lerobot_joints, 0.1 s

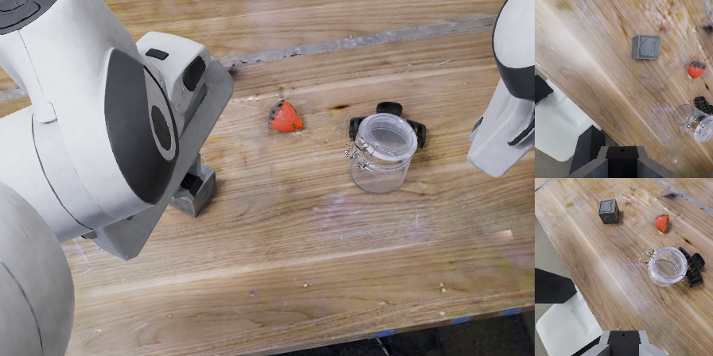R joints 21 -19 -25 -152 17 135 -19, 409 -227 258, 4 34 -94, 78 -60 -18, 0. L joints -5 -17 -13 -150 -30 134 -1, 396 88 266, -1 -31 -95, 77 -61 20, 0. Camera 27 78 880, 51 -9 -86, -18 -98 0
{"right_j1.pos": 21.5, "right_j2.pos": -18.8, "right_j3.pos": -24.7, "right_j4.pos": -151.6, "right_j5.pos": 16.8, "right_j6.pos": 134.6, "right_j7.pos": -19.5, "right_grip.pos": 0, "left_j1.pos": -4.9, "left_j2.pos": -17.1, "left_j3.pos": -12.7, "left_j4.pos": -149.6, "left_j5.pos": -29.8, "left_j6.pos": 134.0, "left_j7.pos": -1.3, "left_grip.pos": 0}

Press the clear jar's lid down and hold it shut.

{"right_j1.pos": 29.3, "right_j2.pos": -0.5, "right_j3.pos": -32.7, "right_j4.pos": -139.4, "right_j5.pos": 32.8, "right_j6.pos": 129.5, "right_j7.pos": -57.0, "right_grip.pos": 0, "left_j1.pos": -8.3, "left_j2.pos": -2.8, "left_j3.pos": -17.8, "left_j4.pos": -143.3, "left_j5.pos": -44.0, "left_j6.pos": 147.2, "left_j7.pos": -20.0, "left_grip.pos": 0}
